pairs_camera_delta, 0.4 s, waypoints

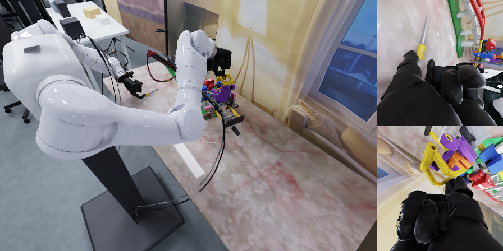R 147 -246 843, -3 58 82, -93 29 -24, 9, tips -8 -140 175, -8 -162 177, -18 -134 104, -4 -136 98, 14 -135 95. L -302 -214 1179, 36 38 86, 63 58 -52, 30, tips 8 133 195, 9 174 183, 1 131 108, 14 131 99, 30 132 94. Camera 773, 0 -66 -75

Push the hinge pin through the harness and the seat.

R: position x=+0 y=+0 z=+0 rotation rx=-0.1 ry=+0.0 rz=+0.0 grip=-9 thumb thumb_x=+0 thumb_y=+0 thumb_z=+0 index index_x=+0 index_y=+0 index_z=+0 little little_x=+0 little_y=+0 little_z=+0 | L: position x=+9 y=+9 z=+20 rotation rx=+0.0 ry=-0.9 rz=-0.6 grip=-5 thumb thumb_x=+2 thumb_y=+2 thumb_z=-1 index index_x=+0 index_y=-1 index_z=+0
